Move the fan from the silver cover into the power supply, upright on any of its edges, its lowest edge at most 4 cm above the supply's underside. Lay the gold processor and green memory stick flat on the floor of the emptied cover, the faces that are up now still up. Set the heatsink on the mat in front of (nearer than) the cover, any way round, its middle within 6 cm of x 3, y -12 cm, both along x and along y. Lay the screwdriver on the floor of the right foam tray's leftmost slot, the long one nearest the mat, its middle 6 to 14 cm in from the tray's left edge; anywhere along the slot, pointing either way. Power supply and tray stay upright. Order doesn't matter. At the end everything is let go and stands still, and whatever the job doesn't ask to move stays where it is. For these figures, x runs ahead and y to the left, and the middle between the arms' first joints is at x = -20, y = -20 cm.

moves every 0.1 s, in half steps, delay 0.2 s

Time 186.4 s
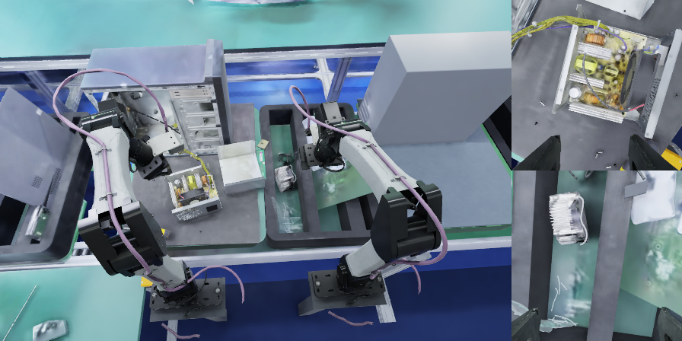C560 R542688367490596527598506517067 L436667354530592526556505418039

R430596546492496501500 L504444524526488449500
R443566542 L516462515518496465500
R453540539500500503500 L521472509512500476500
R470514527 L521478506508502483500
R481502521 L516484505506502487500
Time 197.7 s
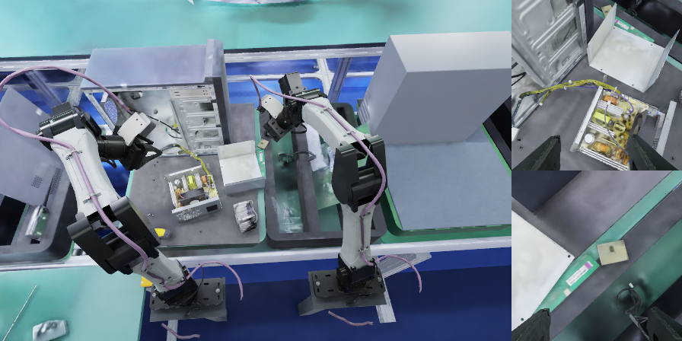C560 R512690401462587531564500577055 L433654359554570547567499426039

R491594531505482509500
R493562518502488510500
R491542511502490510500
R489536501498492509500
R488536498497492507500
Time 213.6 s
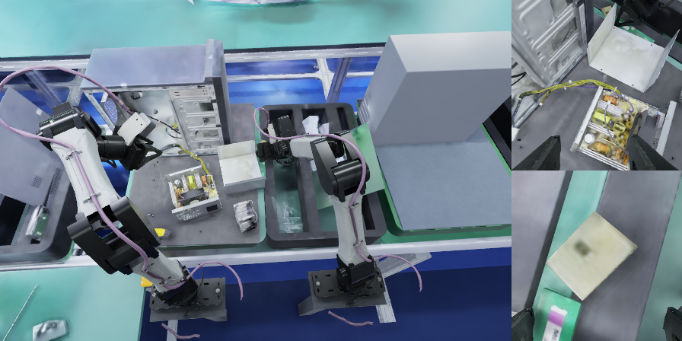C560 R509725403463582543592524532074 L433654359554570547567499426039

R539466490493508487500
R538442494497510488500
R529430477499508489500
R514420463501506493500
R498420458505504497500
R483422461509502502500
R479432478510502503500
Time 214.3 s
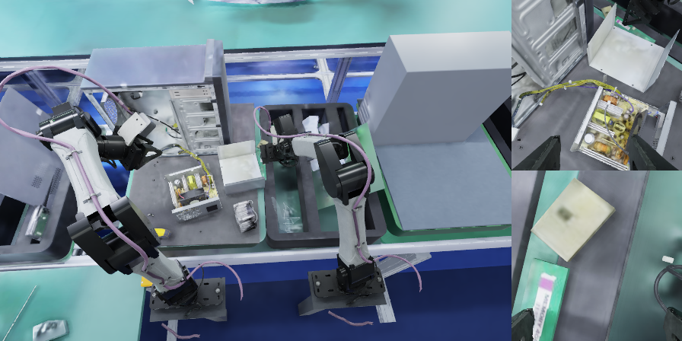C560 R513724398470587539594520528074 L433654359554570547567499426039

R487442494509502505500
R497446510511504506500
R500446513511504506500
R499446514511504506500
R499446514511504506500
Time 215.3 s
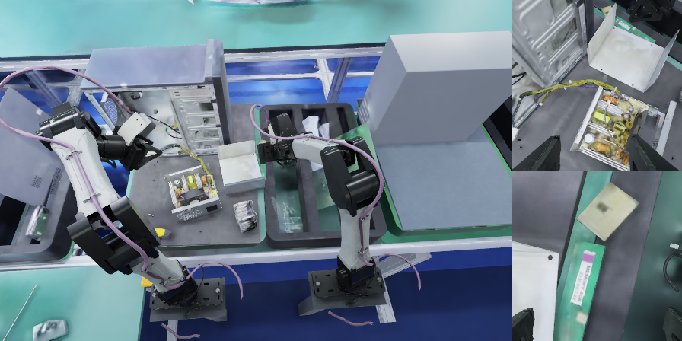C560 R510714393470585542594519528074 L433654359554570547567499426039

R500504500
R500504500
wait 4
R499514514
R500524528
R502540540
R502548548
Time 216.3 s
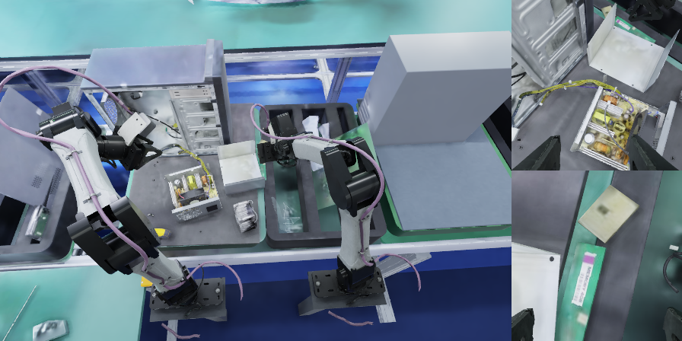C560 R510714393469585543594520528074 L433654359554570547567499426039

R502546542
R497538536
R492532522
R492532514
R492524509
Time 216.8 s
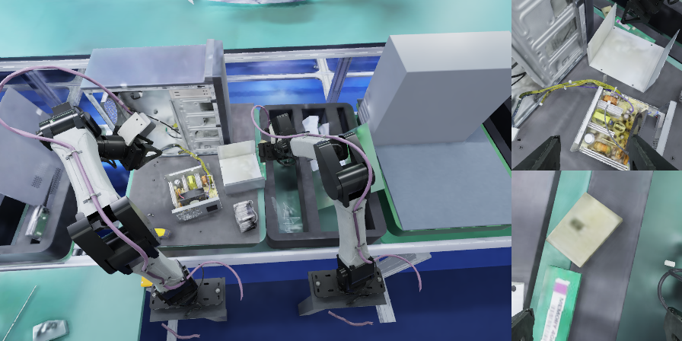C560 R511722399471586542595519526074 L433654359554570547567499426039

R495520506
R496518502
R497518500
R491520498
R487520497
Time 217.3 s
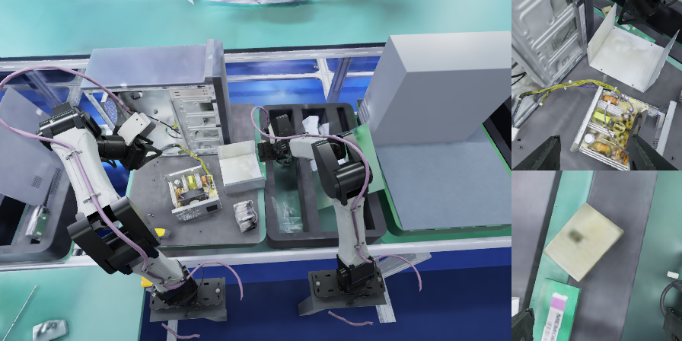C560 R511723401470585544594519526074 L433654359554570547567499426039

R478516498
R475506503
R478510502
R484520500
R493522499
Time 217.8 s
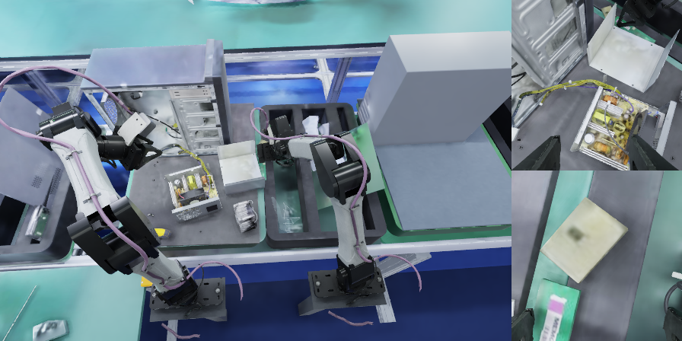C560 R510724401470585544594519527074 L433654359554570547567499426039

R494518501
R496514499
R497512497
R497514497
R497512497
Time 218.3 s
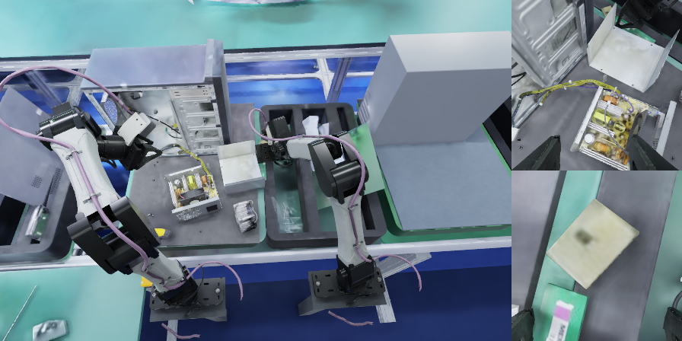C560 R509725401470585544594519528074 L433654359554570547567499426039

R498512496
R498510496
R497510495
R498510493
R498510493
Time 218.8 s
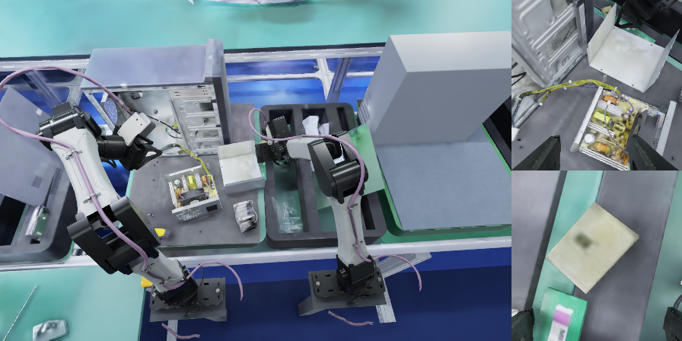C560 R509726402469584544594519528074 L433654359554570547567499426039

R498510493
R498510493
R502510494
R507510498
R511512499
R516512500
R522512498
R527512498
R529512495
R537510496
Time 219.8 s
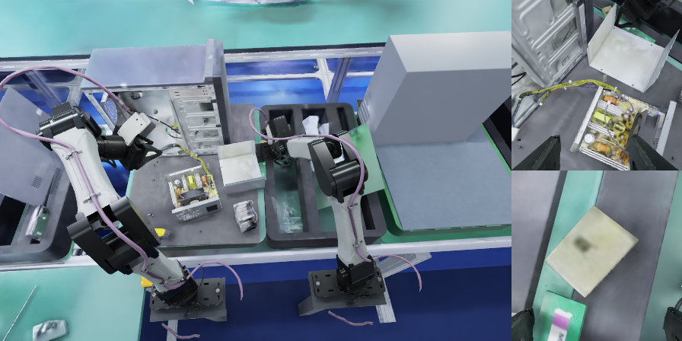C560 R508726402468584544594521528074 L433654359554570547567499426039

R542510495497500495500
R548510495498502493500
R545510495498502493500
R543510494496504492500
R543508494496504489500
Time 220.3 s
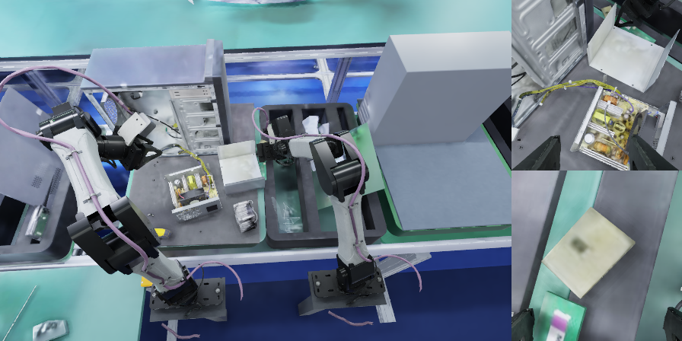C560 R509726402465583543593523530074 L433654359554570547567499426039

R542506493496506489500
R539504493496506489500
R539500493496506489500
R539500490496506489500
R538500487493506489500
R541488487493506487500
R546476488493508487500
R547456483493514479495
R547436479496520473495
R523422462501526467494
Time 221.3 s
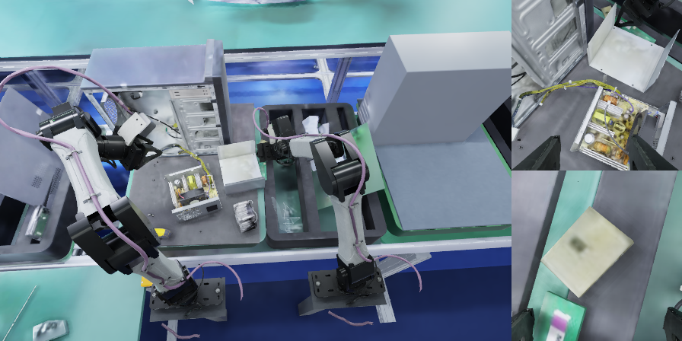C560 R510726402466584542593522530074 L433654359554570547567499426039

R497412449506528467494
R473414450508522473494
R470420458511520480494
R497438482509518489494
R514444501509518495494
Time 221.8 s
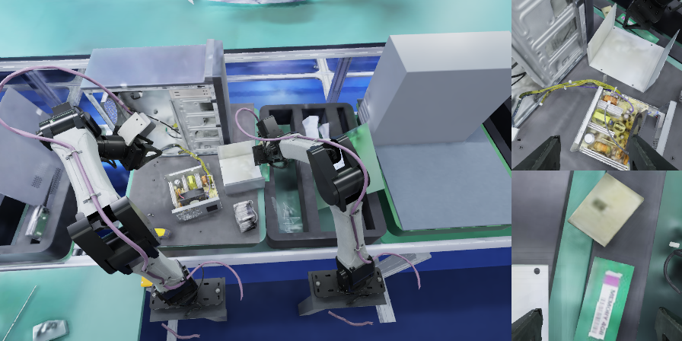C560 R507719393485589543597506522064 L433654359554570547567499426039

R523444513511514499494
R517442517513510500494
R512442517512508502494
R510442516513506503494
R507446516510506503494
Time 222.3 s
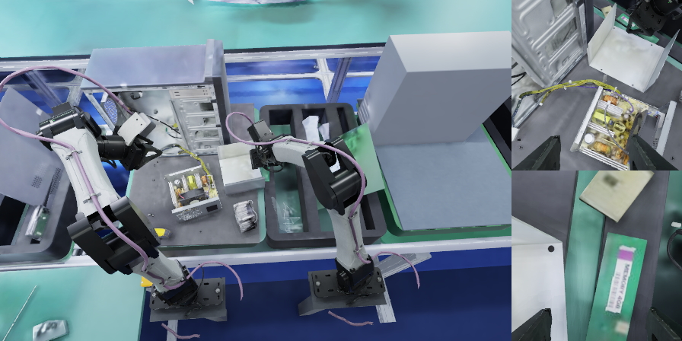C560 R506719390492590543598501517053 L433654359554570547567499426039

R507460513507504503500
R507482508
R506502499
R501508496
R498506496
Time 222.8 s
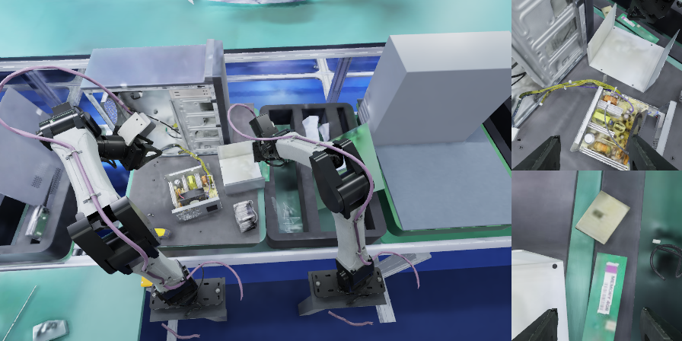C560 R507711393492587548599502514047 L433654359554570547567499426039

R497506497
R497506497
R497506497
R497504497
R498506499
R498504499
R498504499
R501516506508502499495
R503526512515504497495
R507542508515506494495
R509548502513506493500
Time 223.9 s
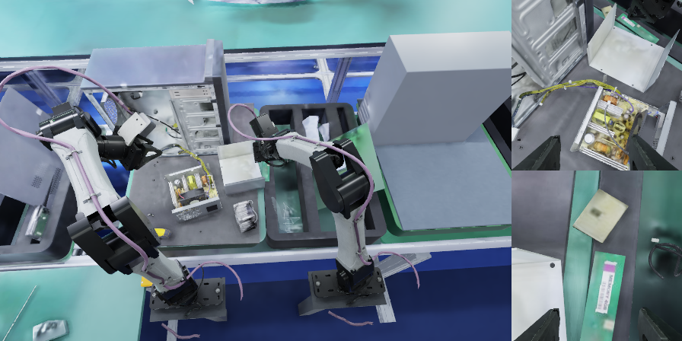C560 R508711393492587549599501514043 L433654359554570547567499426039

R503540500509504495500
R500528500505502497500
R499518504
R497512503
R499514502
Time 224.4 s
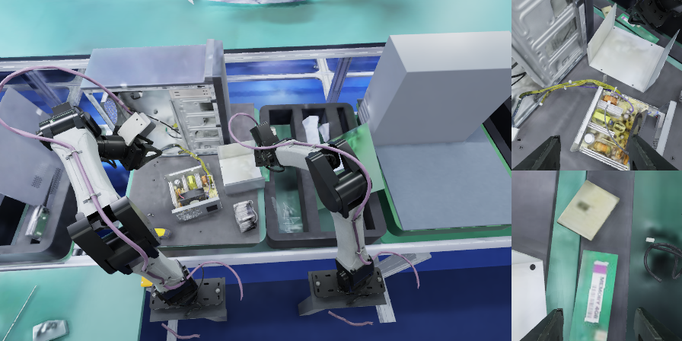C560 R509716393495585553599498512040 L433654359554570547567499426039

R500516500
R500516497
R501512496
R501508496
hold
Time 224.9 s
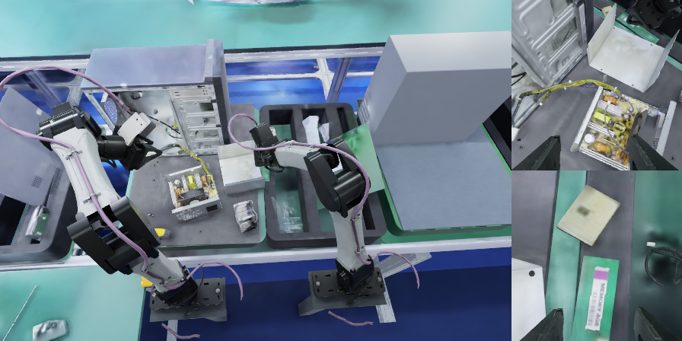C560 R509717393496584554599498511040 L433654359554570547567499426039

hold
hold
hold
R498510506
R496518515
R496520515
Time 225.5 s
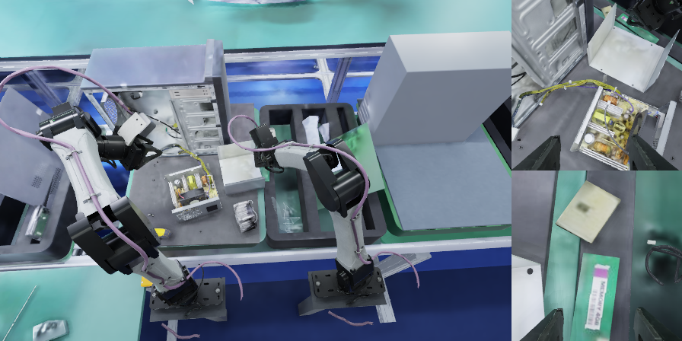C560 R509718393496584554599497511040 L433654359554570547567499426039

R495512519
R492498522507500503500
R492498522507500503500
R496504517506500502500
R497512513
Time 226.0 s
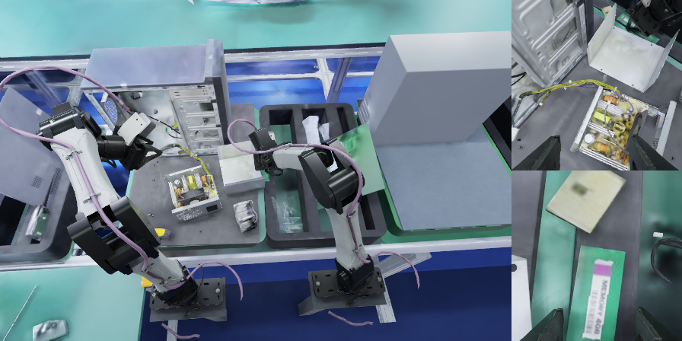C560 R509723393497585553599496511040 L433654359554570547567499426039

R500512510
R501510508
R502510507
R503512505
R502512504499498502495
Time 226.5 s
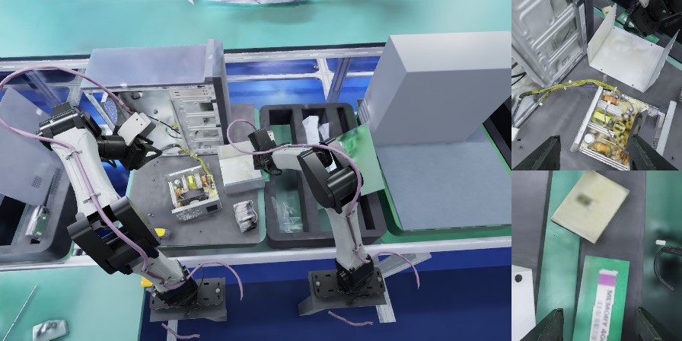C560 R508723394497584555599496511040 L433654359554570547567499426039

R502512504499498502495
R499510502499498502492
R497510500497498503492
R497510500497498503492
R496510499496498502492
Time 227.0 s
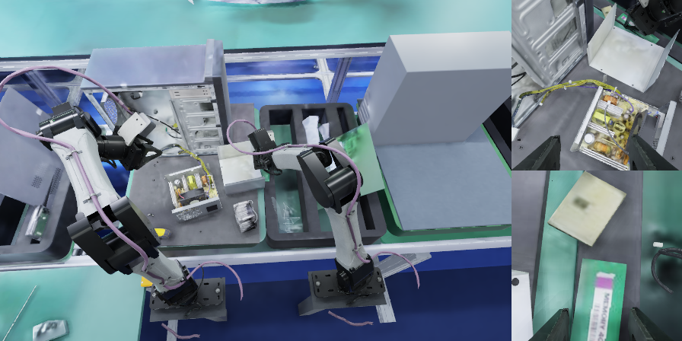C560 R508723395498583556599496510032 L433654359554570547567499426039

R498510499496498502492
R500510500496498502492
R500510500496500502495
R501510498496500502495
R501510498496500502506
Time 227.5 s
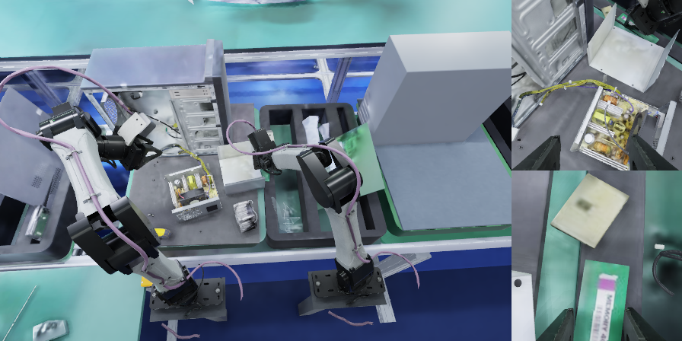C560 R508723395498583556599495511028 L433654359554570547567499426039

R501510498
R501510498
R501510498
R501510498
R501510498
R501510498
R501510498
R501510498
R501510498
R501510498
R501510498
R501510498
R496506499495488503500
R491502498495474503500
R495500496495468503500
R501498493494464501500
R502488488493470499500
R503478487494476498500
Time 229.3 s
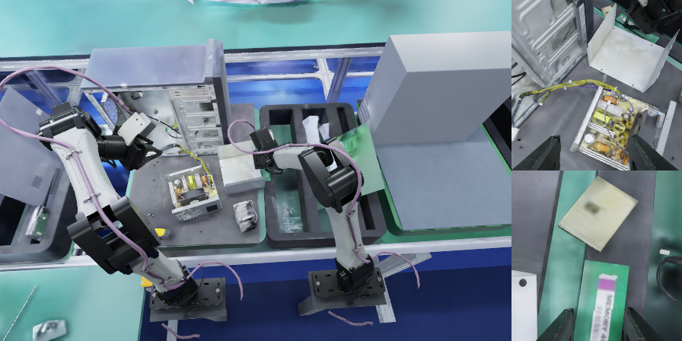C560 R508723395493583555598496518028 L433654359554570547567499426039

R496456486494476501500
R490436484497472503500
R493436479497454503500
R498434478497440503500
R505438478502428501500
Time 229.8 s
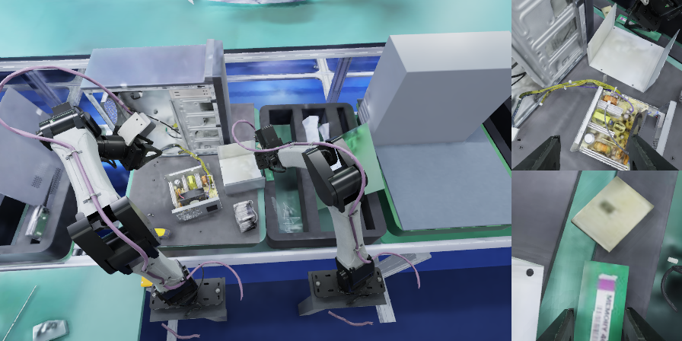C560 R507723395484585551595498533028 L433654359554570547567499426039

R508442478502424501500
R504444473503418503500
R501444467503416503500
R496438476506418502500
R490432487509420505500
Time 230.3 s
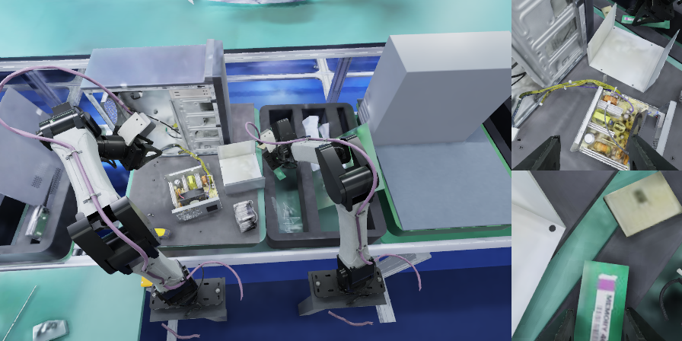C560 R511721392466586537575501566028 L433654359554570547567499426039

R474432497513432506500
R465446492510442503500
R437472473504460501500
R413484461497476500500
R389486452497484500500
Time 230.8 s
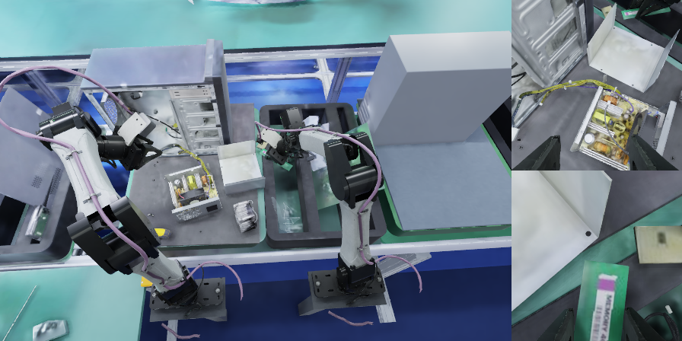C560 R510715393453584528547497588028 L433654359554570547567499426039

R380480458497490500500
R386478470
R394476482
R412474488503506503500
R427472492503506503500
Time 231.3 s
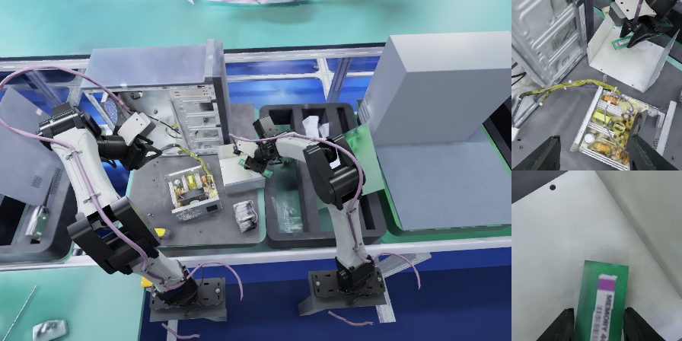C560 R490718384450585519533499594028 L433654359554570547567499426039

R456468501503506503500
R477466510503506503500
R490464510504506501500
R492466509
R494466508
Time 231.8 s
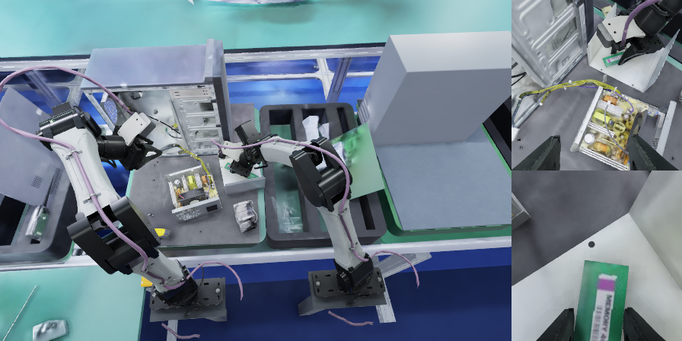C560 R478719381450585518534500594028 L433654359554570547567499426039

R492466507
R492468504
R496472499
R498478496
R500480497
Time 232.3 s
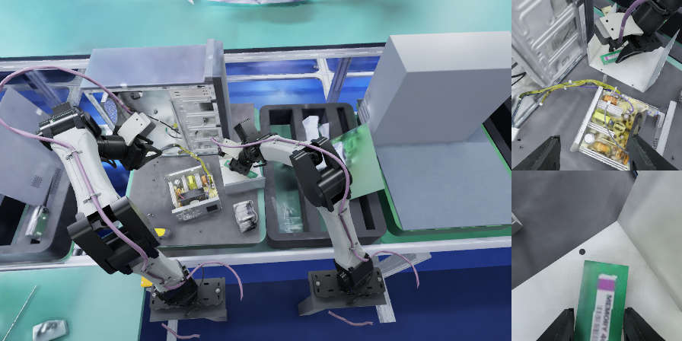C560 R477718383450584520536498593028 L433654359554570547567499426039

R500478500
R497480503
R497488503
hold
hold
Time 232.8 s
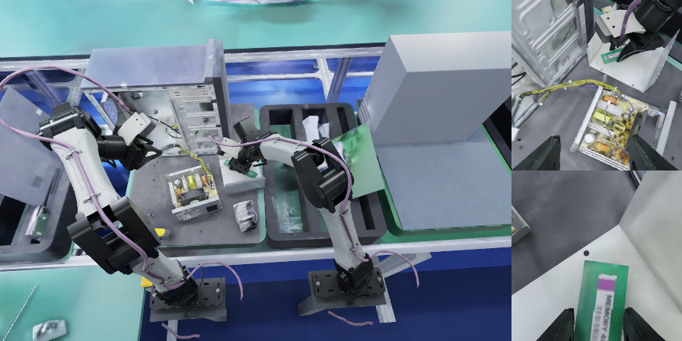C560 R477715382450584521536498593028 L433654359554570547567499426039

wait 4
R501514496499490502500
R499526492500482503500
R501532493500480503500
R501542493499484502500
R503550493497488500500
R506558492494492498500
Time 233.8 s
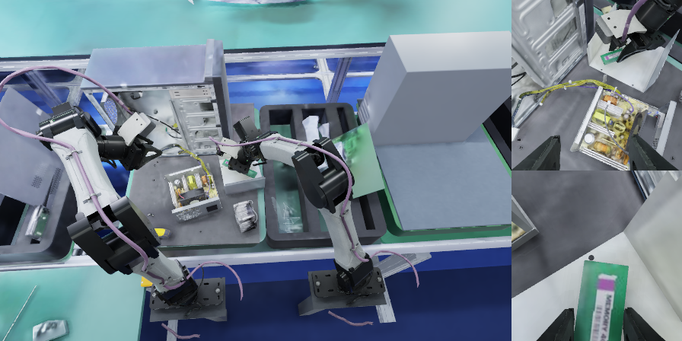C560 R476715382448583520531497595028 L433654359554570547567499426039

R508556491494494498500
R509550492494496498500
R509542492494496498514
R509540492494496498513
R510542490493496499508
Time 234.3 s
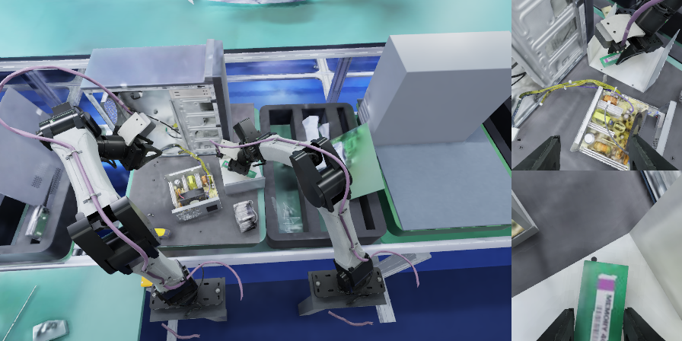C560 R476717382448583519528496596030 L433654359554570547567499426039

R510542490493496499500
R510538490494498498500
R509526495
R504510498
R503508497
